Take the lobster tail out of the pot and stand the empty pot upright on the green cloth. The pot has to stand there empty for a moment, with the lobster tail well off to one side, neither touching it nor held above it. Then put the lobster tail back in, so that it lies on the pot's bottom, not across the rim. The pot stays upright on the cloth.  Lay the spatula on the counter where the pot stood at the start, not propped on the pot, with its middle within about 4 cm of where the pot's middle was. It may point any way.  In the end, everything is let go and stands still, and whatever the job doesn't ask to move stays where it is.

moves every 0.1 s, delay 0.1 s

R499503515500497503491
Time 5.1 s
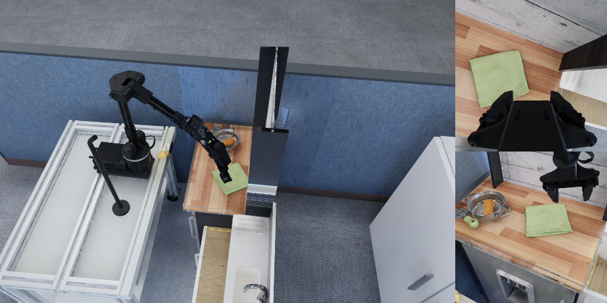C552 R502733413534593490480517597050

R497508530500494507492
R497507529500493507495
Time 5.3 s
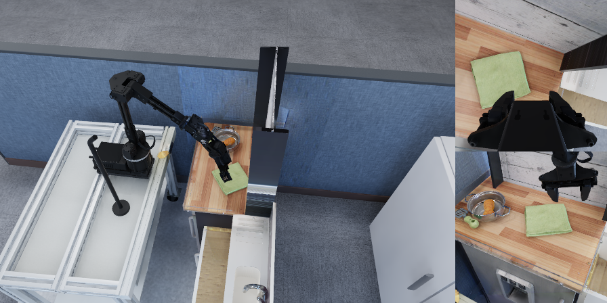C552 R503734416534594491481517597044

R498507531500493507500
R499507534500494508500
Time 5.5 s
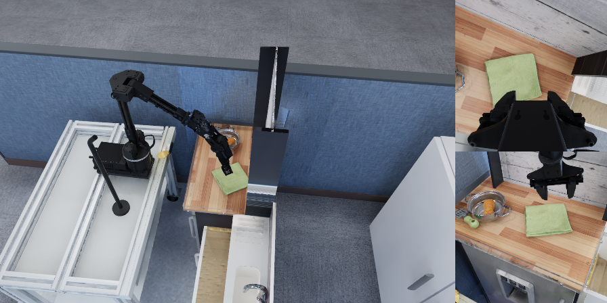C552 R503734422531595492476515596042

R501507537500493507500
R500508537499492507500
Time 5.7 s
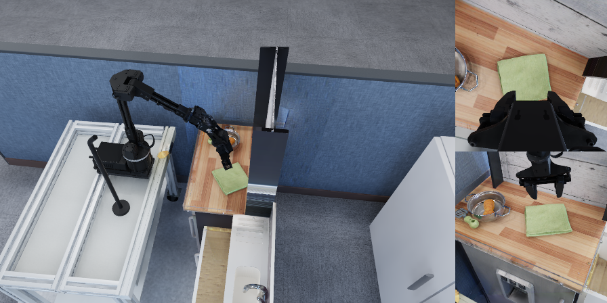C552 R502735428527596494473513595042

R500508537499492508500
R500508537500492507500
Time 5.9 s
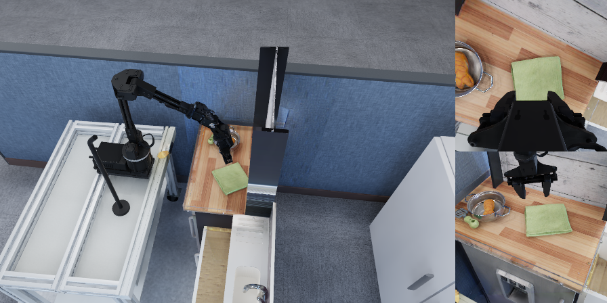C552 R502736435523597496470511595042

R500508537500492507500
R499508537500493507500
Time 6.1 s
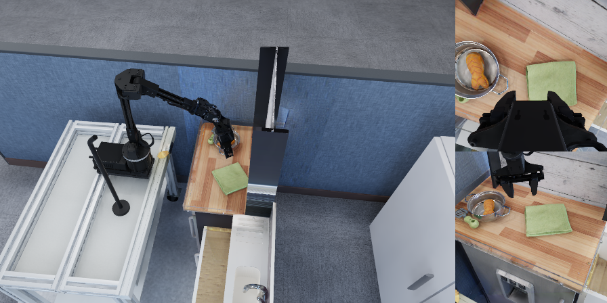C552 R502737442519598498465509593042

R500507537500493507500
R499508537500493507500
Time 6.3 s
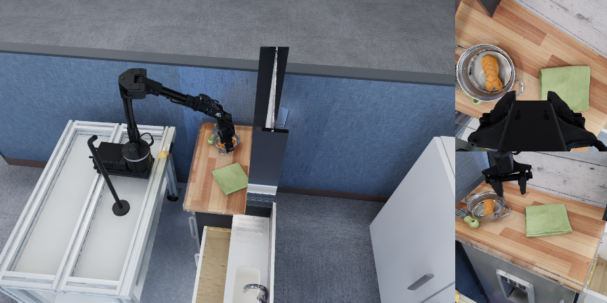C552 R502738449515599499462507592042

R500509534500493506500
R499508529500494506500
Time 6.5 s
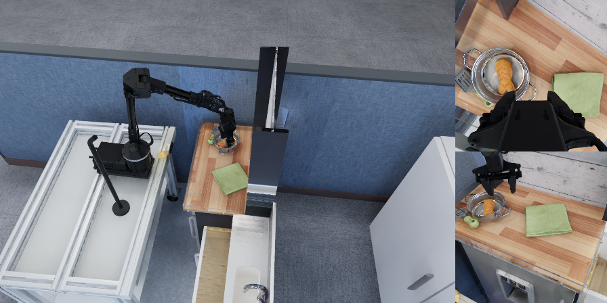C552 R502739456512599500458505591042

R498507523500495505500
R498505514500497503500
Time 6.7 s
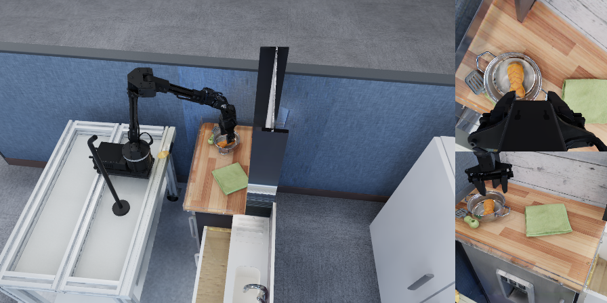C552 R502740461509600501455503589042

R499508510499497503500
R499510508499497503500
